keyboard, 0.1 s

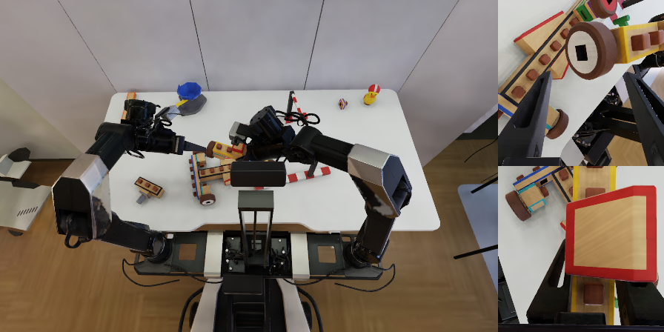R -36 670 396, -64 72 28, 34 -6 94, 31. L -166 669 420, 77 60 22, 62 -62 -48, 59. Camera 859, -2 88 47, 100 2 0

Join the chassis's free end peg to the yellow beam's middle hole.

R> x31 L> f15 i7 e5 j1 x5
